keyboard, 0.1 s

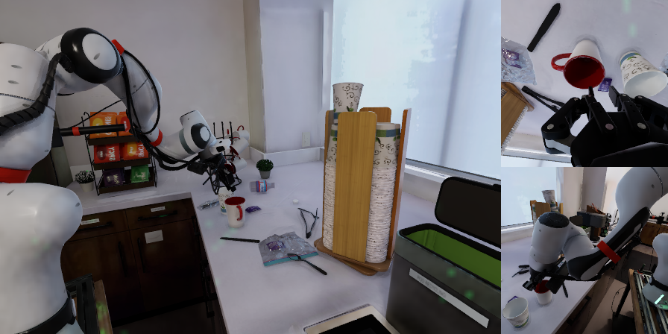R -101 357 979, 37 92 13, -53 9 84, 34. Camera 511, -1 27 96, 100 5 0

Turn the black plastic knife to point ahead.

> d11 f1 s21 e6 j3 x1
